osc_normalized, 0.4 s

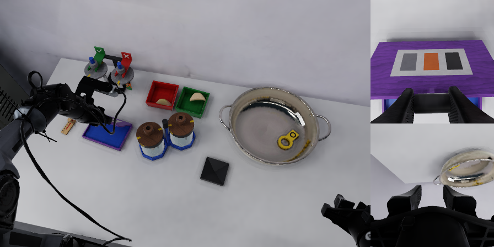R 212 -330 212, 68 -10 -73, 16 99 0, 39. L 356 322 112, 34 -5 -94, -16 -99 -1, 26. Camera 22 -10 796, 47 10 -88, 20 -98 0

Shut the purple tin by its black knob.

[0.000, 0.000, 0.000, 0.000, 0.000, 0.000, 0.19, -0.218, 0.038, -0.293, 0.001, 0.005, -0.002, 0.57]
